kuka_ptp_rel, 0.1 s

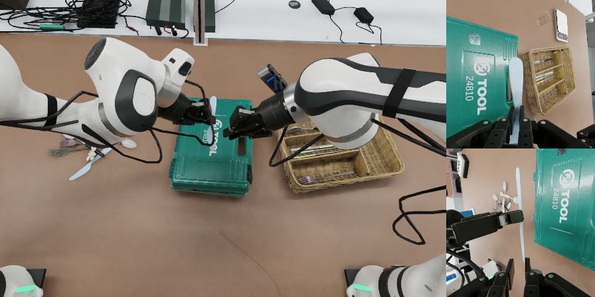R joints 42 -8 1 -138 68 144 -9, 352 -52 291, -2 70 -71, 2 -71 -70, 20. L joints 8 19 -63 -126 -46 173 -1, 417 -2 249, 15 -70 -70, -6 -71 70, 11. Camera -2 2 903, 45 -5 -89, 0 -100 6

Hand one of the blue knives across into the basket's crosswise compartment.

R: PTP_REL {A1 -0.04, A2 0.34, A3 0.00, A4 0.23, A5 0.08, A6 -0.07, A7 -0.15}
R: GRIP(20.7)
L: GRIP(0.3)
